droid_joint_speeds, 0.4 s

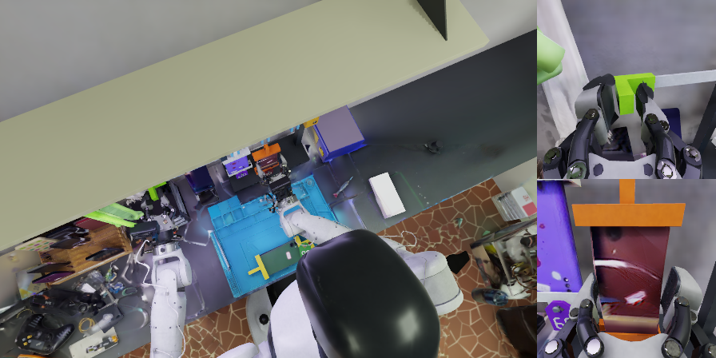R joints -71 -79 44 -84 -71 42 -25, 521 -58 180, 95 2 31, 2 -100 0, 80. L joints -91 39 100 -114 42 13 15, 518 308 324, 95 -19 26, -20 -98 -1, 22. Camera 190 89 1228, 24 -11 -96, -41 -91 0

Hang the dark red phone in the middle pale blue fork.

[0.07, -0.08, 0.07, 0.14, -0.02, -0.09, -0.02, 0.49, 0.00, 0.00, 0.00, 0.00, 0.00, 0.00, 0.00, 0.83]
